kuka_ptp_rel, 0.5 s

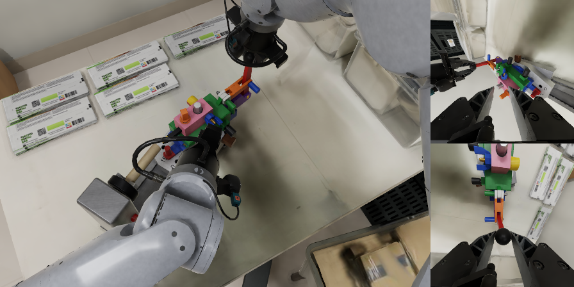R joints 42 -84 -96 -78 72 -15 38, 529 -274 215, 22 -5 -97, 94 26 20, 27. L joints 33 -61 -9 -122 54 39 -58, 407 -105 218, 68 -49 -55, -26 54 -80, 27. Camera 117 23 809, 41 -21 -89, -47 -89 0

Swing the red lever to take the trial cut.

R: GRIP(0.0)
L: PTP_REL {A1 -1.68, A2 2.25, A3 -3.54, A4 0.60, A5 -3.98, A6 -3.04, A7 -0.96}
L: GRIP(27.5)
